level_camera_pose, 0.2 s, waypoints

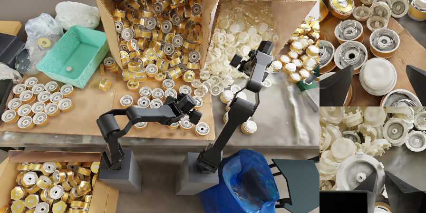R 461 797 662, 11 85 51, 85 18 -49, 8. L 149 852 468, 41 68 61, 83 -1 -55, 70. Camera 940, 1 88 48, 100 -1 0
R615699415511585551585518451008 L537713367541568561583499445070

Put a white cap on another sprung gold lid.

R600689415504584554579530447001 L537707367550561561584481450070
